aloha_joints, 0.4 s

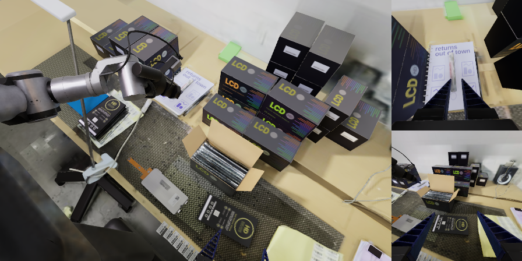R joints 65 -46 -13 -137 6 -16 -46, 242 -318 202, 92 27 -28, 28 -96 2, 103. L joints -43 32 -35 -82 19 59 50, 567 164 63, 67 -6 -74, -8 -100 0, 27. Camera 176 -238 749, 37 30 -88, 63 -78 0
[-0.746, 0.563, -0.605, -1.428, 0.336, 1.037, 0.870, 0.26, 1.137, -0.796, -0.228, -2.392, 0.109, -0.274, -0.807, 1.00]

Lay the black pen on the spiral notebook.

[-0.835, 0.451, -0.744, -1.356, 0.212, 1.153, 0.769, 0.26, 1.137, -0.796, -0.228, -2.392, 0.109, -0.274, -0.807, 1.00]
